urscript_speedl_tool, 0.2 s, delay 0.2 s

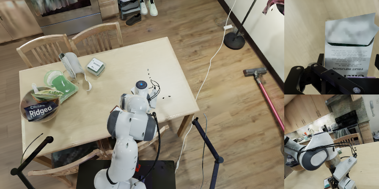R -14 1506 660, 0 100 0, -16 0 -99, 88. Camera 1575, -1 89 45, 100 1 0

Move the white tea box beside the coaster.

speedl(in_tool([0.002, 0.000, 0.001, 0.00, 0.00, 0.00]), a=5)
rq_move(0)
